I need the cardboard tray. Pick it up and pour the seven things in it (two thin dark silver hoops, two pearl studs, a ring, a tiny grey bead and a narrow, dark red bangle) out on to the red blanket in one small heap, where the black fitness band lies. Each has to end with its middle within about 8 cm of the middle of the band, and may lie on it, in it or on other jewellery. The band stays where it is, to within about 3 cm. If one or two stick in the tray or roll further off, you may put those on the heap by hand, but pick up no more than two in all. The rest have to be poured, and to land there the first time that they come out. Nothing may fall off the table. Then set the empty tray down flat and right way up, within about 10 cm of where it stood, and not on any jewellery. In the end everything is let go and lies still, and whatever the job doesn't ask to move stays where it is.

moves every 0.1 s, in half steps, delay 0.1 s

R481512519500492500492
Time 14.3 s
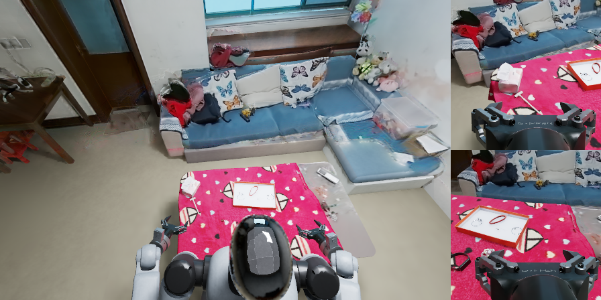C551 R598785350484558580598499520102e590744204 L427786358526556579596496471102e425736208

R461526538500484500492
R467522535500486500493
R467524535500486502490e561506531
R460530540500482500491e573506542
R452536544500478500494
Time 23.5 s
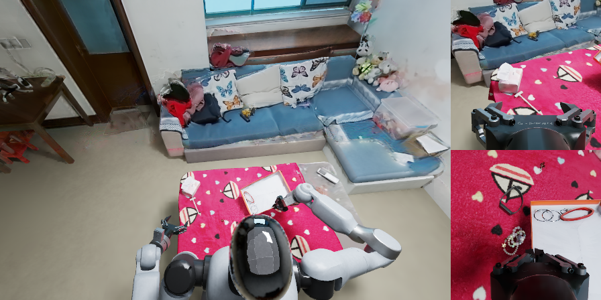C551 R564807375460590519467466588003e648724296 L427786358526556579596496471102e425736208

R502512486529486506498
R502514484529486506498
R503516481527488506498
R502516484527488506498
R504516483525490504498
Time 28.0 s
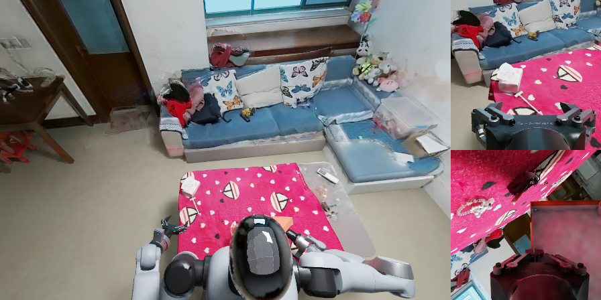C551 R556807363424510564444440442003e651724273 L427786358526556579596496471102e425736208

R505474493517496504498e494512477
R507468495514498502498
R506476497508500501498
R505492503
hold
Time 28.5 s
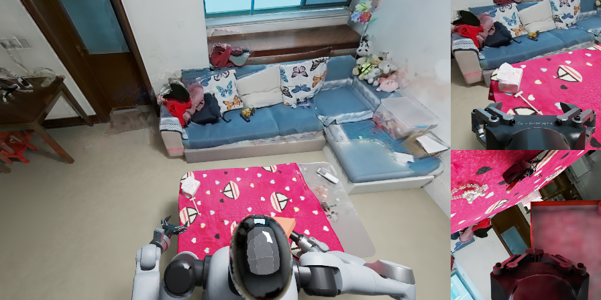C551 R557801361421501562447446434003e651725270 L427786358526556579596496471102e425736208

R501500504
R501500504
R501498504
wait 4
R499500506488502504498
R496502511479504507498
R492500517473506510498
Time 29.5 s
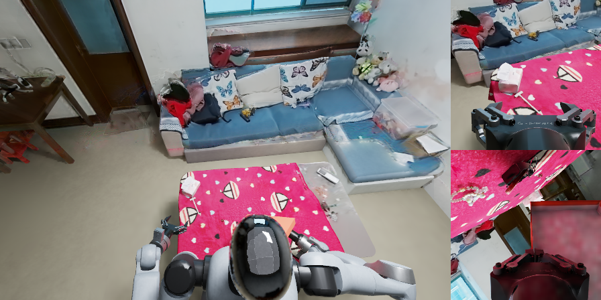C551 R557802362423503563447442438003e651725270 L427786358526556579596496471102e425736208

R491500520467508511498
R489500520465508511498e503490491
R489498520467506511498e501494490
R489502518467506511498
R490504518467508511498
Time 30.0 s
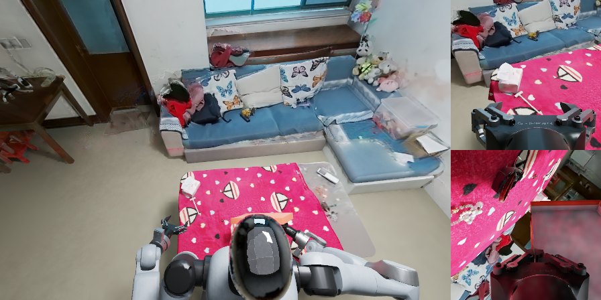C551 R555804366426516566450421463003e651723269 L427786358526556579596496471102e425736208

R489504520465508511498
R489504520465508511498
R489506522468508513498
R489510520468506513498
R489510522467506511498
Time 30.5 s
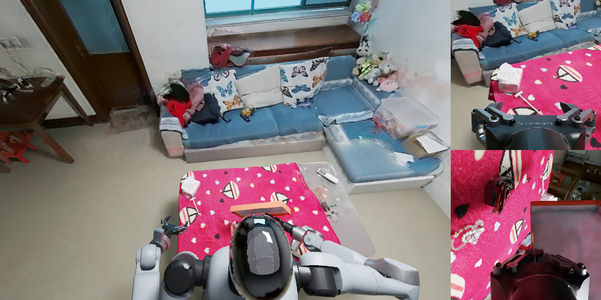C551 R552808370429530564458409495003e652722270 L427786358526556579596496471102e425736208

R489506524467508511498
R487502524467508511498
R487502522467506511498
R487502524470508513498
R490506526468508513498
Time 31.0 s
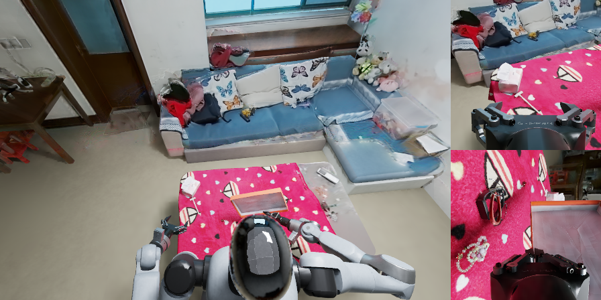C551 R550811373430542557468409528003e650726273 L427786358526556579596496471102e425736208

R491510524467508511498
R492508527467508511498
R489510524467508511498e484536516
R492510526467508511498e481538519
R492512526467508511498
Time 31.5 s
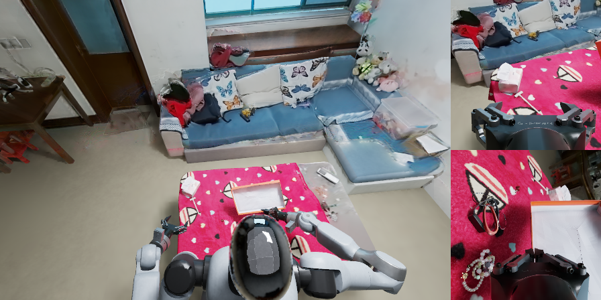C551 R547815376429552547480421557003e648732278 L427786358526556579596496471102e425736208

R494514527467508511498
R492514527467508511498
R494516527467508511498
R494520527467508511498
R494524527467510511498
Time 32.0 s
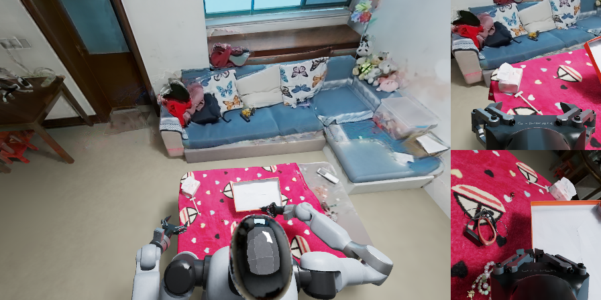C551 R544819380426558535492442581003e642740285 L427786358526556579596496471102e425736208

R492526527465510511498
R491528524465508511498
R494530525467508511498
R496532525465510509498e457538539
R494536525465510509498e454538541
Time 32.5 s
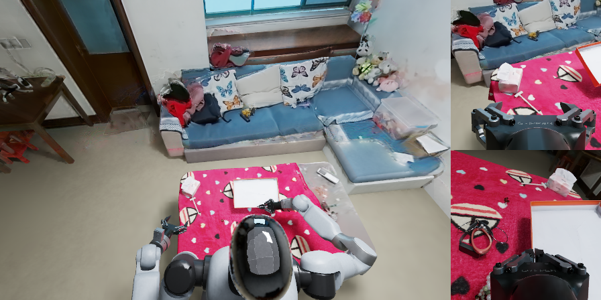C551 R541825384423560521503470595003e635748295 L427786358526556579596496471102e425736208

R492532529466510513498
R496534527467508511498
R497534523473508508498
R496528517479506505498
R499524508488504502498
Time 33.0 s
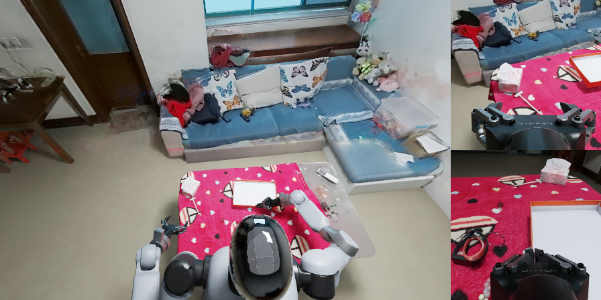C551 R539832389418557510511498599003e624755305 L427786358526556579596496471102e425736208

R501520506
R500516502
R500514500
R500514500
R500514500
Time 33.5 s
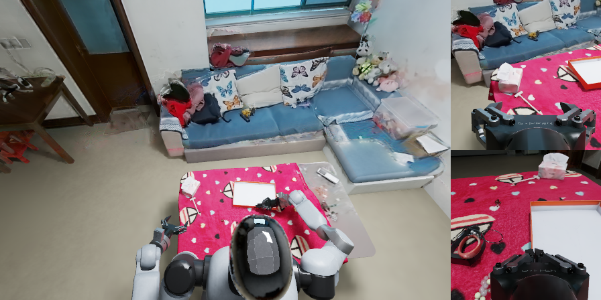C551 R539836390418557510513502599003e621756307 L427786358526556579596496471102e425736208

R500514500
R500512500
R500508500
R500504500
R500504500
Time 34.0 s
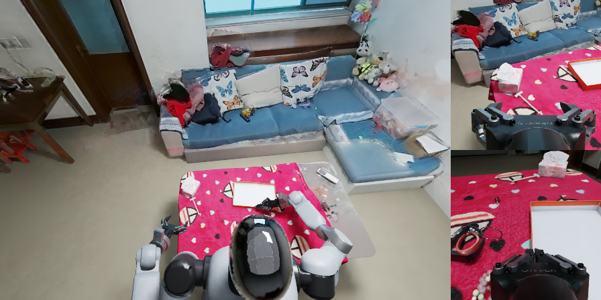C551 R539837390418556510513502599003e620757308 L427786358526556579596496471102e425736208

R500504500
R500504500
R500504500
R502504500
R502504500
R502504498500500500533
R502504498500500500533
R500502498500498500527
R500500500500500500509
hold
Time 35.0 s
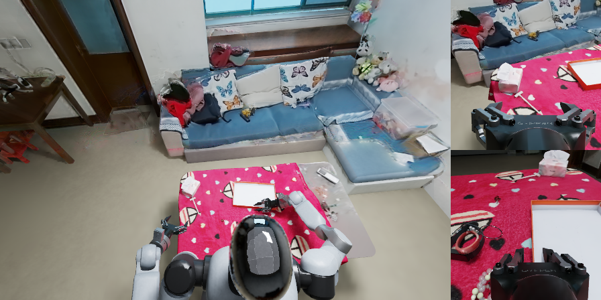C551 R539838390418557509513502599034e620757308 L427786358526556579596496471102e425736208

hold
hold
hold
R506486499
R510472499
R524446498
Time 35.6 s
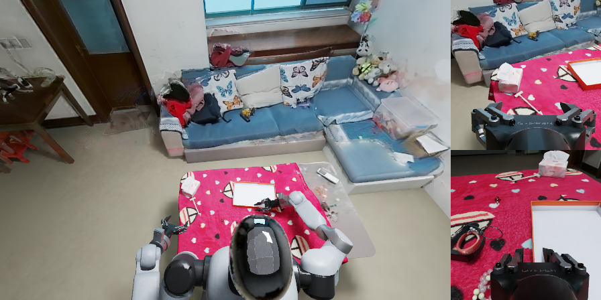C551 R540837389418557510513502599034e621756307 L427786358526556579596496471102e425736208

R534428497
R554420498
R562420497
R563436499
R553450500
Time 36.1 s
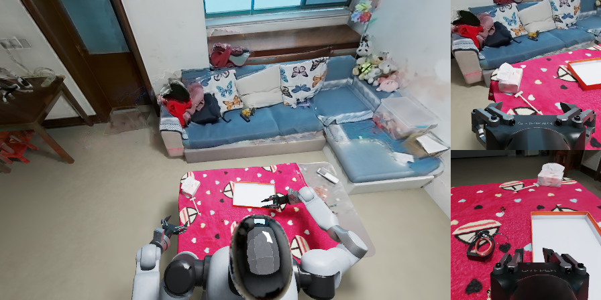C551 R551820388418557509513502599034e631749303 L427786358526556579596496471102e425736208

R528474500
R509488503
R496496501
hold
hold
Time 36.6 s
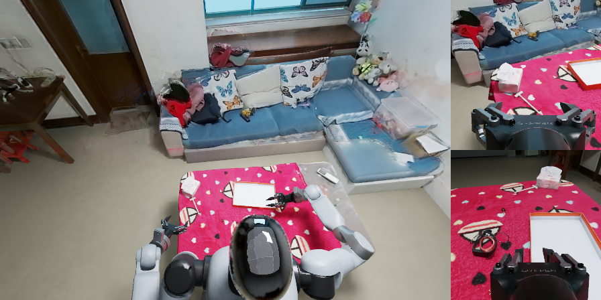C551 R556816388418557510513502599034e634746301 L427786358526556579596496471102e425736208

hold
hold
hold
hold
hold
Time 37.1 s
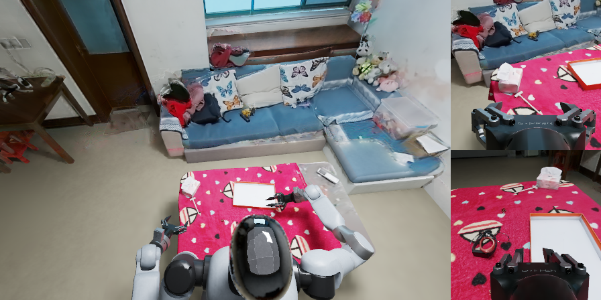C551 R556816388418557510513502599034e634746301 L427786358526556579596496471102e425736208

hold
hold
hold
hold
hold
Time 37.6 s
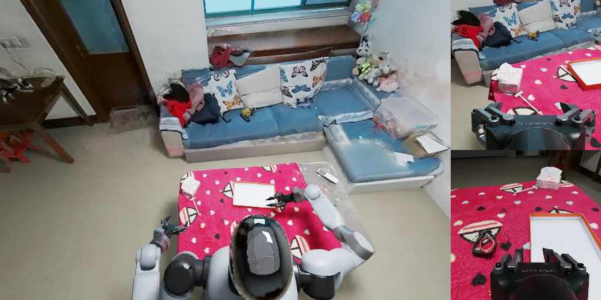C551 R556815388418557510513502599034e634746301 L427786358526556579596496471102e425736208

done
